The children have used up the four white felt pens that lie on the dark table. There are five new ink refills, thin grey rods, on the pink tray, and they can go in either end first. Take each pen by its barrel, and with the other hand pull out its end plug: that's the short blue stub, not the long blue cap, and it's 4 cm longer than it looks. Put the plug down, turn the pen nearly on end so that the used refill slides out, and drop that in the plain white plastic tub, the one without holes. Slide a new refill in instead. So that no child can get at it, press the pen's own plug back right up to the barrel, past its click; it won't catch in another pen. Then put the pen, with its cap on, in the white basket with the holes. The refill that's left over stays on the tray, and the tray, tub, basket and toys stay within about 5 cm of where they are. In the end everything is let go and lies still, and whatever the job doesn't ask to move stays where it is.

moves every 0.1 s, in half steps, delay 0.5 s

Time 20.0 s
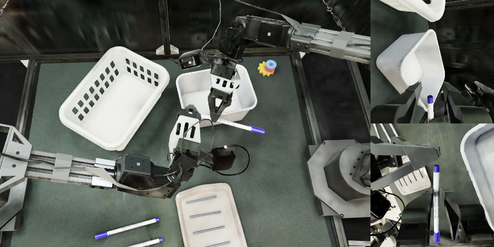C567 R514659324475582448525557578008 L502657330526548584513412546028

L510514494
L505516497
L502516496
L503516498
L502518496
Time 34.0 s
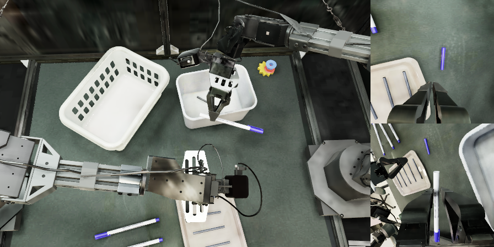C567 R514659325475582448525557578008 L498676294496596527504473596000

L483448569535530504500
L483448569534530503500
L484448570534528503500
L483450573534528503500
L481452577535528504500
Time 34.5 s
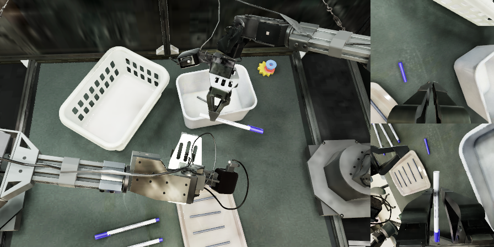C567 R514659325475582448525557578008 L493668308500586551527451583000

L479452578535528504500
L479452578535528504500
L480454575534526505500
L482458567531524505500
L487468552524518504500
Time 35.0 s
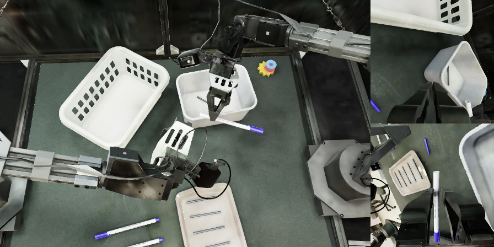C567 R514659325475582448525557578008 L488659322510571570548435559000

L501474541517512501500
L512480535512508500500
L513482534510506501500
L509486527507504500500
L511492514
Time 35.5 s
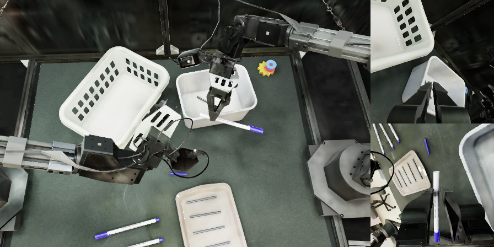C567 R514659325475582448525557578008 L484652336522554581560427532000

L515498505
L516502500
L521504497
L524504493
L522504494
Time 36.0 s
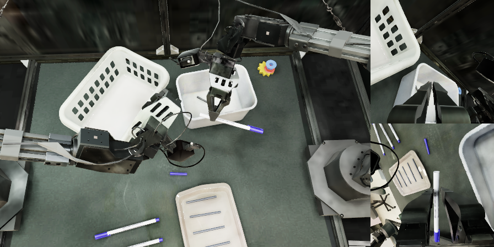C567 R514659325475582448525557578008 L486649340526549583563426524000

L516500495
L512500497
L511498498
L509500499
L509498499
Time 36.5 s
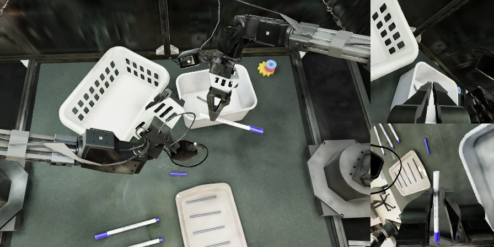C567 R514659325475582448525557578008 L488650340526549583563426524000

L509498499
L506500499
L503502498
hold
hold
hold
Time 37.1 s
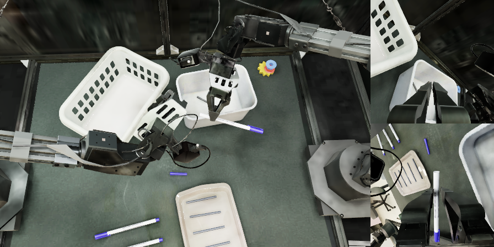C567 R514659325475582448525557578008 L489650340526549583562426524000

hold
L500508488493494497514
L500516477486488497506
L500524458475478494500
L499532447470474493500
L499534440467472492506
L499536440464470491506
L499536440464468491506
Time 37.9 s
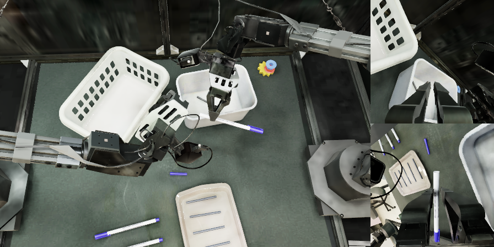C567 R514659325475582448525557578008 L490651338524551583561426529008

L499536440465470493500
L502534438465470493505
L504534437464470491500
L507534438464470491505
L509532438464470491500
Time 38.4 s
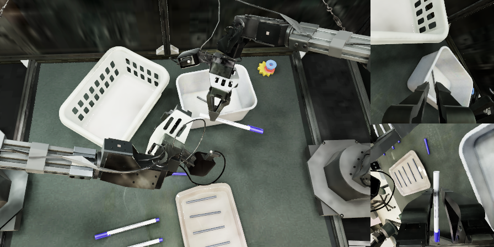C567 R514659325475582448525557578008 L489659326510569572547433558008

L512532439464470491505
L515532440464472491500
L518528440465472493505
L520528441465470493500
L523528444464470491500
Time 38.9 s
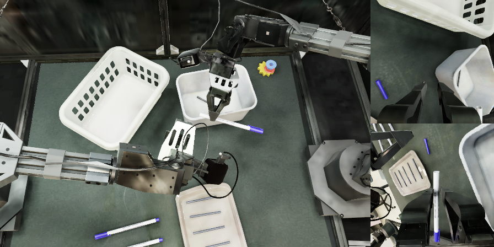C567 R514659325475582448525557578008 L490667313500585553527449582016

L525526445464470491500
L527526451464470491500
L526528454464470491500
L525530457469474491500
L524532462477480493500
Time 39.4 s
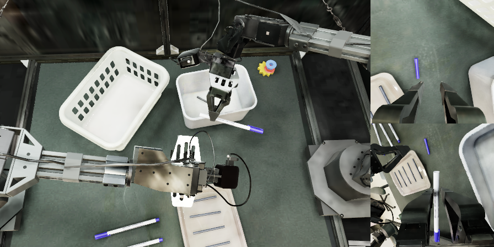C567 R514659325475582448525557578008 L494674298496596529504471596021

L521528469482486494500
L516520476488490496500
L514516485492496495500
L512514488497498495500
L511514491
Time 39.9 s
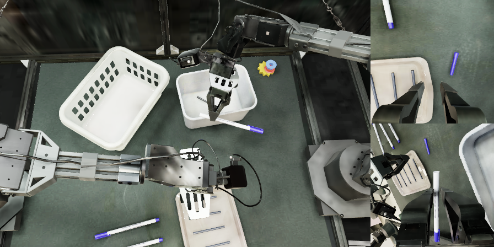C567 R514659325475582448525557578008 L499682287497600506483494598021

L508512493
L504512491
L504512491
L504512491
L503512493
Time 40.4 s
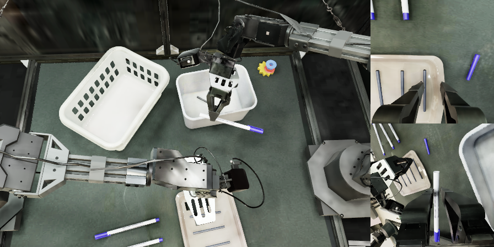C567 R514659325475582448525557578008 L501687284498600501478499598021

L501504495
L502496496
L502496496
L501496497
L501496497
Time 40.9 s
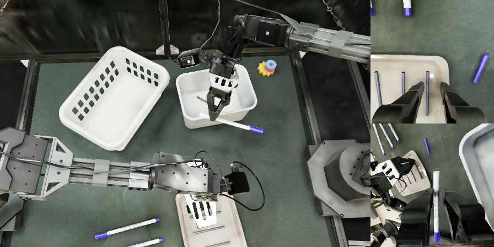C567 R514659325475582448525557578008 L502691283498600501478499598021

L501496497
L499496498
L500494500
L500496500
L500494500
L499494498
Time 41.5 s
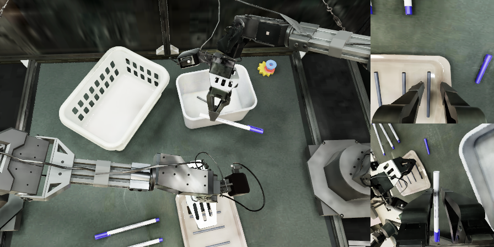C567 R514659325475582448525557578008 L502691282499600501478499598021

L500496500
L503494501
L503492501
L503494501
L503494501
L500498500
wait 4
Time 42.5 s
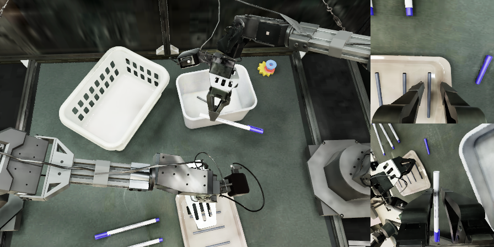C567 R514659325475582448525557578008 L502691282499600501478499598021

L497508499
L496512498498502501500
L495514499
L496512498
L497512499
L497510499
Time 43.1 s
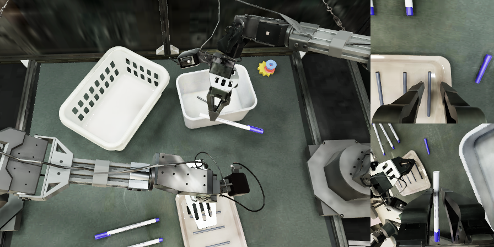C567 R514659325475582448525557578008 L502691282499600501478499598021

L497512499
L497512499
L497514499
L497516502
L497518502
